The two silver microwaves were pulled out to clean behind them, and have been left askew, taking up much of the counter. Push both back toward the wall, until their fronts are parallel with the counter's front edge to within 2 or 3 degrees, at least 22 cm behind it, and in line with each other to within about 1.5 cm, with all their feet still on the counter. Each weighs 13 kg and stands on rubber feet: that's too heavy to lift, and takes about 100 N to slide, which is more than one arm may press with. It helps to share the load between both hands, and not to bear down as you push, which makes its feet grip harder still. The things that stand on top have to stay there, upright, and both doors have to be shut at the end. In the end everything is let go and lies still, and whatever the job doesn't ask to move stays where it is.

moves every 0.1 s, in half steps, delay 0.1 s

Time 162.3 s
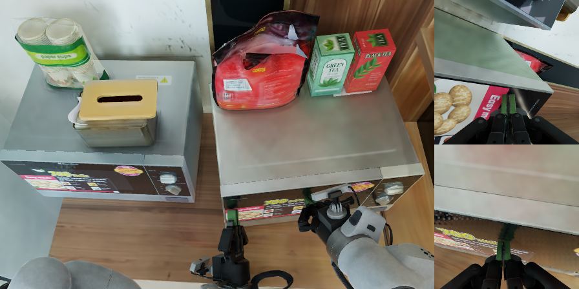C561 R548722335474563573594500533000e572632204 L502726330498461592459417463000e402691270

R508480606512510498500 L450504601507486499500
R508480609512510498500e510550548 L450504607507486499500
R505480612512510498500 L448504611507486499500
R504478614513510497500e501554556 L448504618507486499500e502486503
R503478618513510497500e493554559 L446504625508486501500e501482502
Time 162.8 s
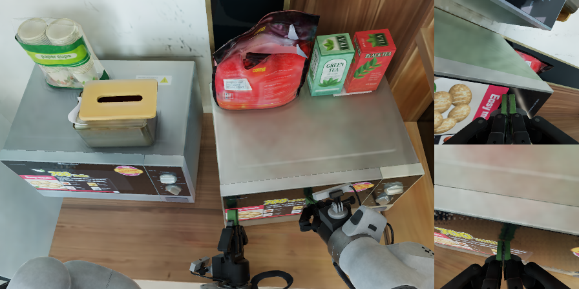C561 R549722335475563573594500533000e573632204 L502726330498461592458417464000e402690270

R501478620513512497500 L446502628508488501500
R501478622513512497500e483556562 L443502633510488502500e500480500
R503478623513512497500e482558563 L444502632510488502500e500482500
R505478622513512497500e477558564 L451502624510490502500e505486503
R505478619513512497500e477556564 L453504624510488502500
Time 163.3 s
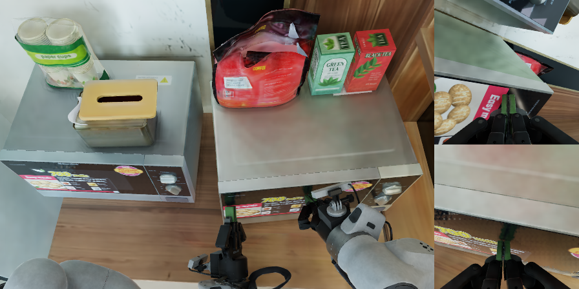C561 R548722336475563573595500533000e573633205 L500726332498462592458417464000e402689269

R511478622513512497500e476558566 L453504624510488502500e507490505
R500484600510508497500e481548556 L464506603507492502500e508490507
R497488579509506498500 L473506585507494502500e509492508
R497488577509506498500 L475506581507494502500
R499492562509504498500 L479506573507494502500e509494508
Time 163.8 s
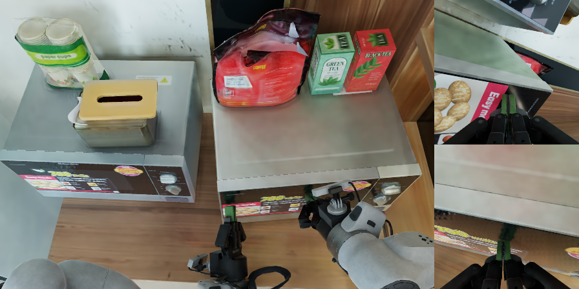C561 R549722337475564573595500532000e571633206 L500726333498462593458416465000e401688269

R498494552507502499500 L483508562507496502500e509494508
R500500500500500500500 L500500500500500500500
hold
R500500497 L496500508
L496500508
L496500508
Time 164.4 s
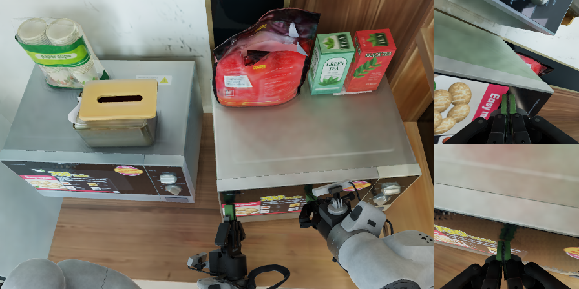C561 R549722337475564573595500532000e571633206 L500726334498462593457416465000e401687269

L498500507
R496500498 L498500507
R496500498 L498500507
R496500498 L498500507
R496500498 L498500507
R496500498 L498500507
R496500498 L498500507
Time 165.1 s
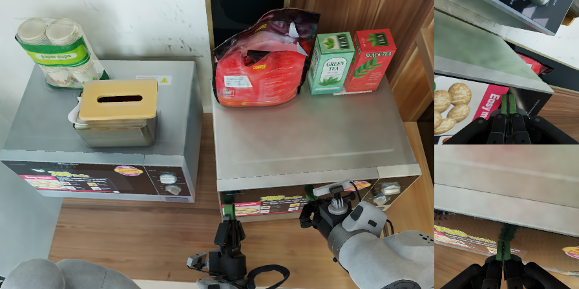C561 R550722337476564573595500532000e572633206 L500726334498463593457416466000e401686268

R496500498 L498500507
R483496517503502500500 L490502529
R473492537507502499500 L480502549498500501500
R481486553510504500500 L470502565501496502500
R491480572512506498500 L460502581504494502500
R495474583513506497500e514532527 L454502590506490501500
R500472590514508499500e515536532 L449502600508486501500
R502472596514508499500e510538535 L444502606508486501500
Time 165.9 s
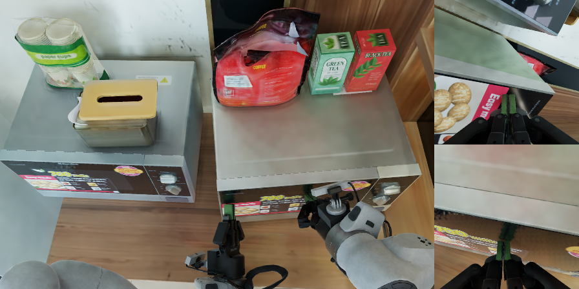C561 R549723337476564573595500531000e572633206 L500726334501464593457416468000e400684267

R504472602514508499500 L441500612508486501500
R508468606516508497500e499544544 L439500616508486501500
R508470606516510497500e493544546 L437500622508486501500
R513464615517510496500e489546550 L436500625508488501500
R513466610517508496500e489548550 L436500625508486501500
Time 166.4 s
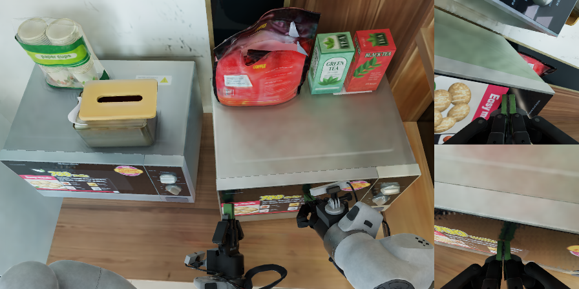C561 R548724337476564573595501530000e572633206 L499726334501465594457415468000e400683267

R500500500500500500500 L500500500500500500500
R500500500
R500500497 L493502511
R502496499 L495500507
R504492499 L500500503
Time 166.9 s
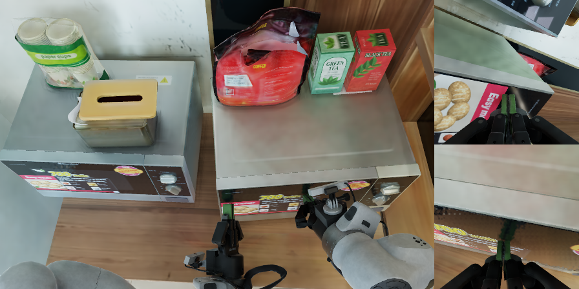C561 R548725337477565573595500530000e571633206 L499726334501465594457415469000e400683266

R504492499e513498494
R504492499e513498494 L504502499
R504492499 L504502499
R508494501 L504502499
R504498502 L504502499
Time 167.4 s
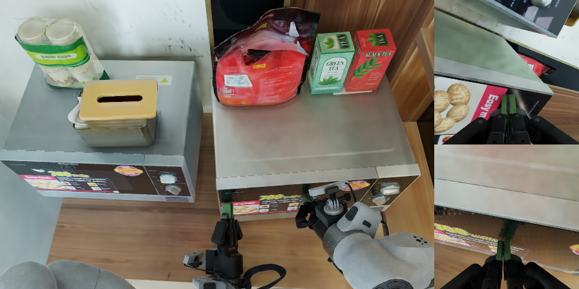C561 R548724337477565573595501530000e571633206 L499726334501465594457415469000e400682266

L504502499
L504502499
L504502499
hold
R489492522506500501500 L495502522503498500500
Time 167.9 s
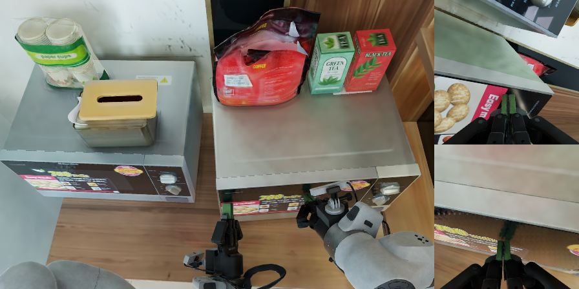C561 R548724337476564573595501530000e572633206 L499726334501465594457415469000e400682266

R481480541511500501500 L488504546506494501500
R488478556513500500500 L479504560507492499500
R496472572514502499500 L469504576508490501500
R501468581514506499500 L461504585510488500500
R506464590514508499500 L455502595510486500500
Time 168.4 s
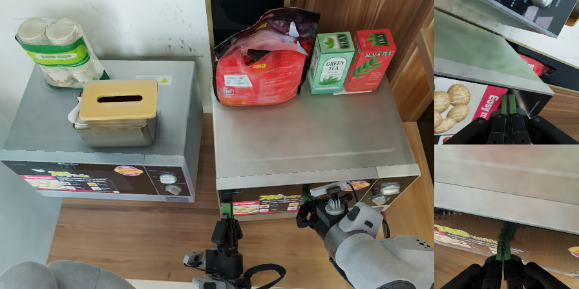C561 R548723337475563573595502531000e576634205 L499726335501465594457415469000e400682266

R507464595516510497500 L450502601510486500500
R509462601515510496500e511538532 L447502609510486500500
R510464605515510496500 L443502615510488500500
R514464607515510496500e510540535 L443502615507488499500
R515464608515510496500e512540534 L441502619507488499500
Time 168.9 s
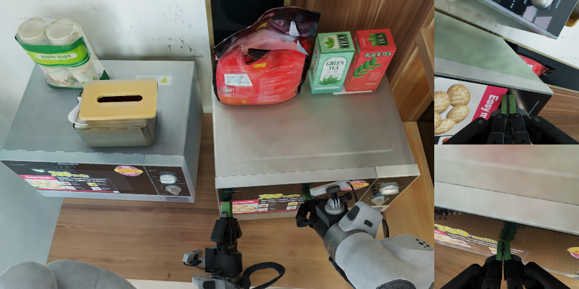C561 R547723338474563574595502532000e577635205 L498726336500464593457416467000e400682266

R517466607515512496500e518540532 L443500617506490501500
R519466610513512494500e522542531 L439500623506490501500
R519468613515514493500 L436500628506490501500
R523468618515514493500e522544534 L437500630506492501500e495484491
R521466616515514493500e522544534 L437500630506492501500e495484491
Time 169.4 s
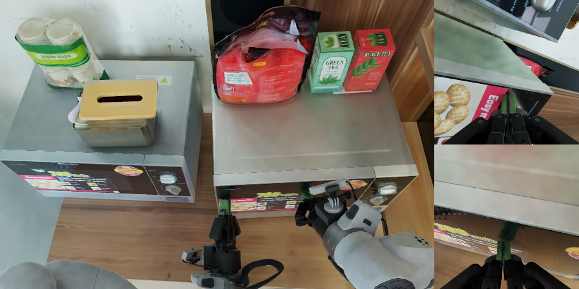C561 R547723339474562574595502531000e578635206 L497726337500463593457416467000e400682266

R524466616515514493500e523544532 L436500628506490501500
R532460623517514492500e525544531 L436500625505490503500
R528462616515512493500 L435500627505488503500
R532460620515514493500e525544531 L436498628505490503500e498484494
R524462616515512493500e527544530 L436498628505490503500
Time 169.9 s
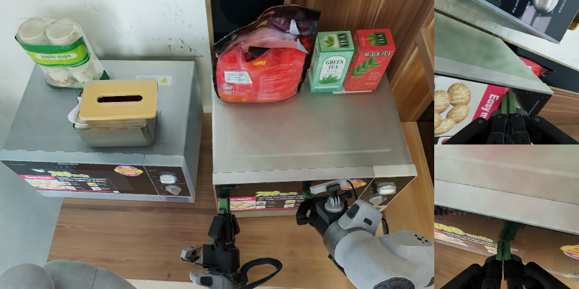C561 R548724339475563574595502531000e579636206 L497726338501463593456416468000e399682266

R532456623517514492500e528544529 L436498628505490503500e499486496
R530460617515512493500e528544529 L436498625505488503500e499486496
R531456621515512493500e525544531 L437496622504488502500
R530458617515510493500e528544529 L433496631505486503500e499486496
R531456619515510493500e528546529 L434494625507486502500
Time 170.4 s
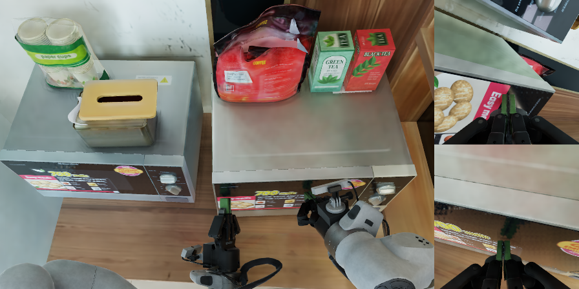C561 R550725339476563574596502529000e580636205 L497726339502464593456416468000e399682266

R523452615516508495500e536544525 L440492617507488502500e500488497
R500500500500500500500 L500500500500500500500
R500500500
hold
hold
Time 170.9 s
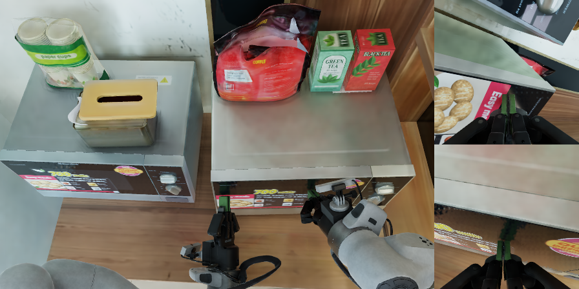C561 R551725340477563574596502528000e581637206 L497726339502463593456416468000e399681266

Re491498502
R497492500e498496497
R500488500e503496495
R501488504e505496493
R497496502e505496493
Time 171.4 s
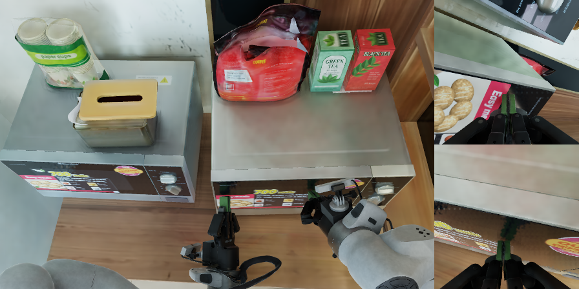C561 R552725340477563574596501529000e579637207 L497726339502463593456416468000e399681266

R494500499e505496493
R496500498e505496493
Re507496492
Re507496492
Re507496492
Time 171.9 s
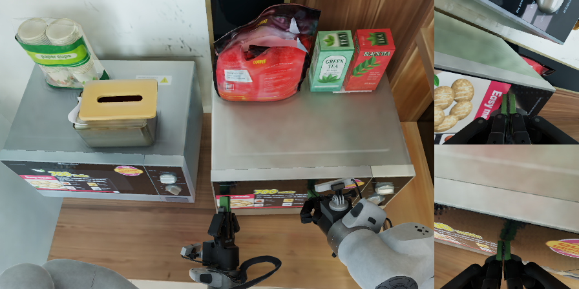C561 R551725340477563574596501529000e579637207 L497726339502463593456416468000e399681266

Re507496492
Re507496492
R495502497e506500498
R480510491497498500500e494496499
R461516483496494501500e477490500
R446518477494494499500e457484501
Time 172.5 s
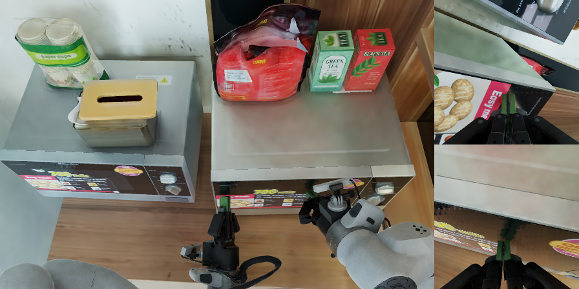C561 R549725340476563574596501529000e578637207 L497726339502463593456416468000e399681266

R441518471493492498500e439474498
R448510467495494494500e428466491
R462490469499498493500e425460480
R480474475505500493500e433456471
R498470476505502493500e447458468
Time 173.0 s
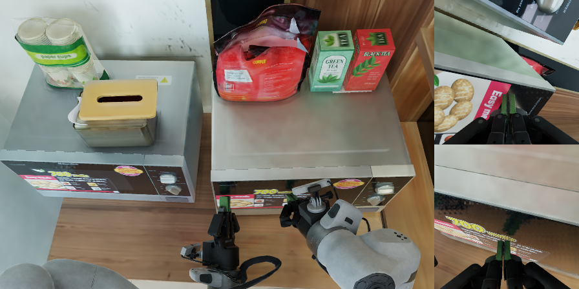C561 R537726339472564571594504534000e568635209 L497726339502463593456416468000e399681266

R511482476504502492500e463466470
R518492475502504493500e480474475
R519500479501502494500
R517510479
R515512480
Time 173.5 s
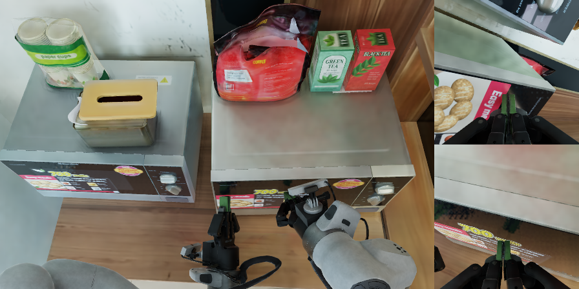C561 R536722338473562574594502533000e562631206 L497726339502463593456416468000e399681266

R516510485
R514508486
R510504490
R506500495
hold
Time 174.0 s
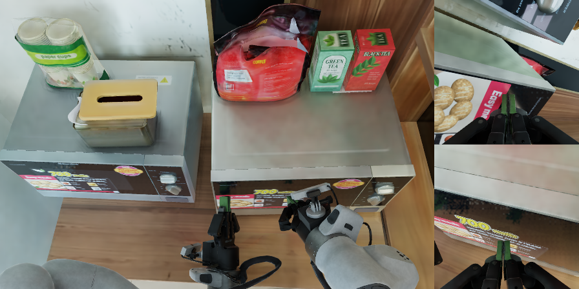C561 R538723336474563573594501533000e562631205 L497726339502463593456416468000e399681266

hold
R498500504
R497502502
R497502502
R498502504
R500502503
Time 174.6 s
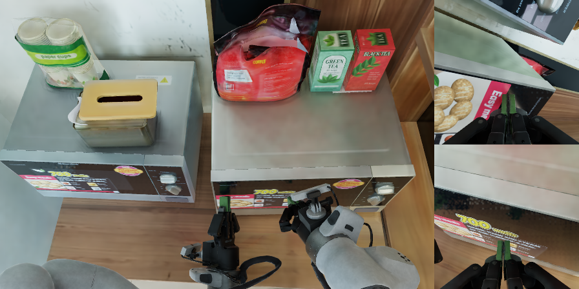C561 R538723335474563573594500533000e562630205 L497726339502463593456416468000e399681266

R501502504
R502502503
hold
hold
hold
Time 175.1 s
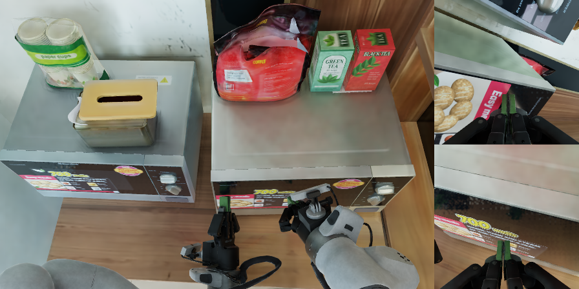C561 R538723335475563573594500533000e562630205 L497726339502463593456416468000e399681266

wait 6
R498500510 L498500504
R500502516 L499500506498496501500
R503502520 L499500506
R508504522 L501500504
R510504522
R510504522e527520517
R509504518e527518514
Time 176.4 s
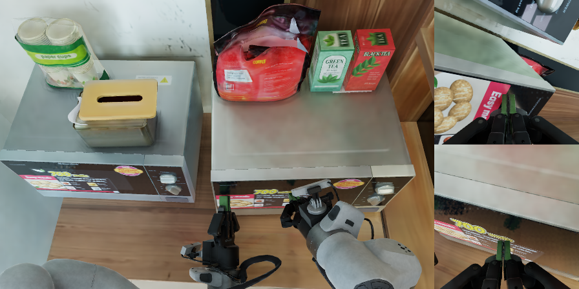C561 R539722338475563573594499533000e564632206 L497726340502463593456416468000e399681266

R508504517
R510506515 L499502506
R508506517 L500500510
R508498529502504503500 L488500527501496502500
R515490544504506502500 L477500544502494503500
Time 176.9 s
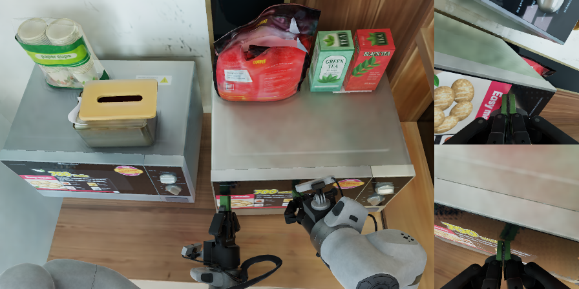C561 R541722340475563573594499533000e567634208 L497726340501464593457416468000e399682266

R520484561508508501500 L466498560504492502500
R526478577510510500500e511536532 L459498577506488501500
R528474586513512500500 L455498587506488501500
R533472596513512500500 L449496597507486502500
R533470602514514499500 L446496605507486502500
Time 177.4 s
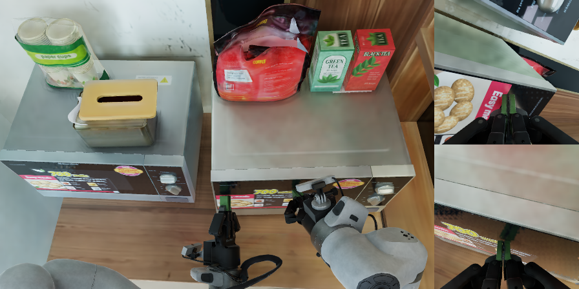C561 R541722340475563573594499533000e567634208 L497726340501464593457416468000e399682266

R531470606513514497500 L442494610507486502500
R529470610515516496500 L442494616507488502500
R532470613515516496500e486550550 L437494622507488502500
R534470616515516496500e481554553 L436492625507488502500
R534470619515516496500e478556556 L434490629510490502500
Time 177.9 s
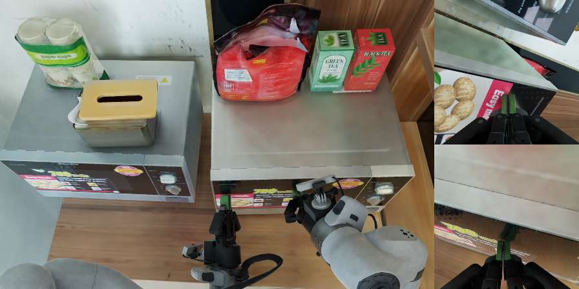C561 R541722340475563573595500533000e567634208 L497727340500465594457416469000e400683266

R534470619516516495500 L433490631510490502500e498488494
R534470619516516495500 L432490626510490502500
R540470617516516495500e499554550 L434490625510490502500e497486493
R500500500500500500500 L500500500500500500500
R500500500 L500500500500500500500
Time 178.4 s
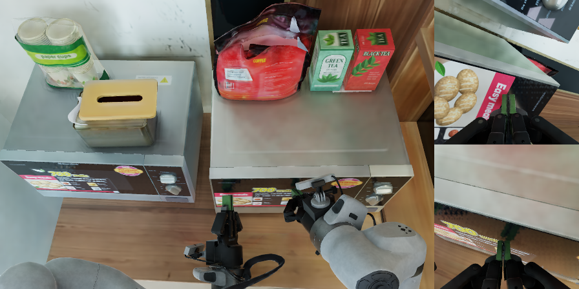C561 R541723341475564573595501532000e565635209 L499727340501466594457415470000e400683267

L491500507
L496498501
hold
hold
R497494518504502499500 L483494524504500499500
R496490539506504498500 L468488546508498501500
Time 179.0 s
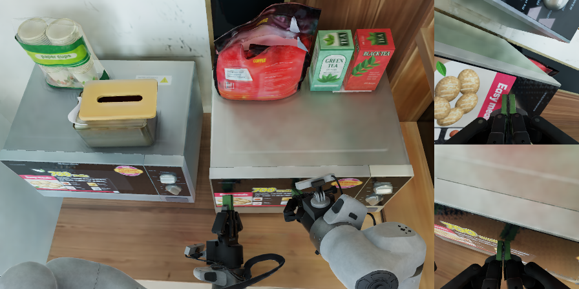C561 R541723341475563573595500532000e566635209 L499727341500466594457415470000e400683267

R504484556509506498500 L460488562510496500500
R511478571510508497500 L453488573510494500500e499486496
R517476579512510496500 L448488582510492500500
R523472589515512496500e507534531 L441486593511492501500
R524472594515512496500e506538533 L439486600511492501500
R526470600515514493500 L438486608511492501500
R528472603515514493500e497542541 L438484611510492500500e499480496
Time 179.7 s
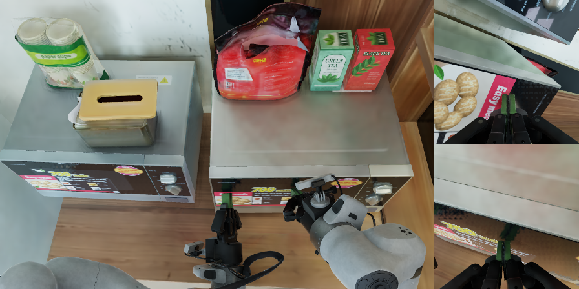C561 R541723341475563573595500532000e566635209 L498727342500466594458415469000e400683267

R527472607515514493500 L434484617510492500500
R528472608515514493500 L439484618510494500500e499476496
R526472612515514493500 L436484625510494500500e501474494
R529472613515516493500e488550548 L439484623510496500500e502472496
R531472616515516493500e484552551 L438484627510496500500
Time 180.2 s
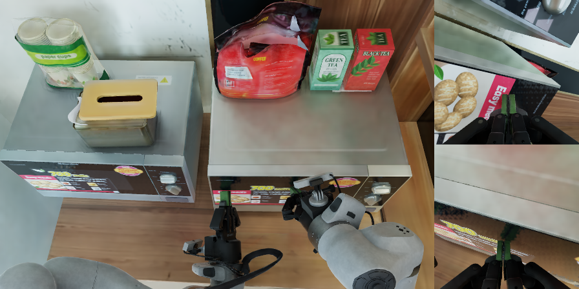C561 R540723342475563573595500532000e566635209 L497727343499465594458415468000e400683266

R537470616517516492500e484554551 L436482628511496501500e502470496
R533470615515516493500e484552551 L436482625511496501500e502468496
R542466620517516492500e483554552 L435482627511496501500
R541468616517514492500e484554551 L432480629513496500500e501468494
R545464617517514492500e486554552 L432480623513496500500e501466494
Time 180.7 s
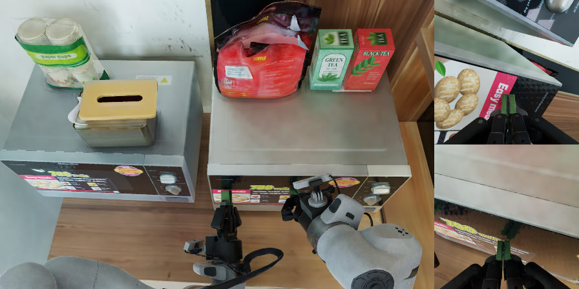C561 R540723342476563573595500531000e566635209 L498727344499466594458415469000e400684267

R544466613517512492500e486554552 L434480622513496500500e502468496
R548462621518514491500e483558555 L432480623513496500500
R500500500500500500500 L500500500500500500500
R500500500500500500500 L500500500
R510500490 L506500488
